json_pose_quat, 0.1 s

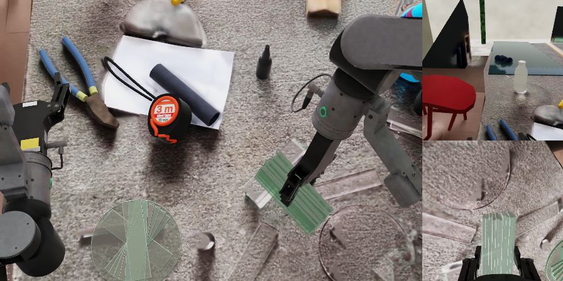R 319 -120 53, -23 31 -92, -35 86 37, 47. L 571 217 134, 96 -14 -24, -14 -99 1, 70. Camera 123 86 816, 38 -13 -92, -31 -95 0
{"right": {"position": [0.319, -0.120, 0.053], "rotation": [0.083, 0.199, -0.960, -0.176], "gripper": 0.047}, "left": {"position": [0.571, 0.217, 0.134], "rotation": [0.048, 0.785, -0.053, 0.616], "gripper": 0.070}}

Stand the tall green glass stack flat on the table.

{"right": {"position": [0.320, -0.118, 0.054], "rotation": [0.085, 0.157, -0.951, -0.251], "gripper": 0.035}}
